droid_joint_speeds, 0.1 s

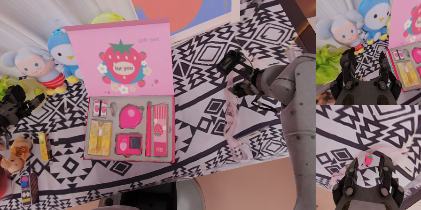R joints -60 -46 69 -72 -52 -48 54, 465 -352 43, 27 34 -90, 78 -63 0, 60. L joints 64 -3 -27 -129 11 31 4, 381 299 188, 79 -16 -59, -21 -98 0, 65. Camera 246 -201 705, 20 17 -96, 5 -99 -16

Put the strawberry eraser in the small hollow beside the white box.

[0.13, 0.09, -0.43, 0.21, -0.05, 0.11, -0.44, 0.51, 0.00, 0.00, 0.00, 0.00, 0.00, 0.00, 0.00, 0.45]
